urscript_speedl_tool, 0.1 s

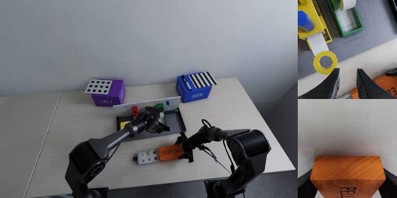R 142 857 293, -50 86 -7, 15 0 -99, 72. L 18 745 379, 21 93 31, 96 -13 -26, 24. Camera 874, -2 79 62, 100 3 0

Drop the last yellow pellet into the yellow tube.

speedl(in_tool([0.005, 0.000, -0.003, 0.00, 0.00, 0.00]), a=5) # right
rq_move(145) # right
speedl(in_tool([-0.216, -0.079, 0.053, 0.41, -0.31, -0.68]), a=5) # left
rq_move(193) # left
